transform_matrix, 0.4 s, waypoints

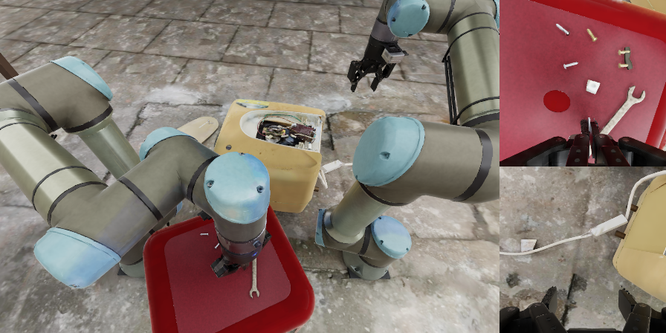R 451 -377 399, -1 0 -100, -17 99 0, 70. L -119 20 353, 0 0 -100, 62 -79 0, 5. Camera -271 1 888, 61 1 -79, 1 -100 -1
right matrix: -0.986 -0.167 -0.007 0.451 -0.167 0.986 0.002 -0.377 0.007 0.003 -1.000 0.399; gripper: 0.070
left matrix: 0.785 0.619 0.000 -0.119 0.619 -0.785 -0.003 0.020 -0.002 0.003 -1.000 0.353; gripper: 0.005

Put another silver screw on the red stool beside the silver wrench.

right matrix: -0.986 -0.166 -0.008 0.451 -0.166 0.986 0.002 -0.377 0.008 0.003 -1.000 0.399
left matrix: 0.829 0.560 0.004 -0.148 0.560 -0.829 0.002 0.042 0.005 0.001 -1.000 0.349; gripper: 0.000
